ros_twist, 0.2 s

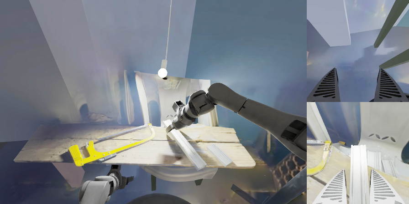R 583 -103 27, 43 19 -88, 40 -92 -1, 72. L 431 216 -249, 51 -3 -86, -2 -100 2, 119. Base. Camera 38 23 592, 83 -1 -55, -1 -100 0

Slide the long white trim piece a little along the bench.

right_twist: {linear: {x: 0.002, y: -0.001, z: -0.005}, angular: {x: 0.00, y: 0.00, z: 0.00}}
right_gripper: {position: 0.074}
left_twist: {linear: {x: 0.000, y: 0.000, z: 0.000}, angular: {x: 0.00, y: 0.00, z: 0.00}}
left_gripper: {position: 0.119}
cmd_vel: {linear: {x: 0.000, y: 0.000}, angular: {z: 0.00}}
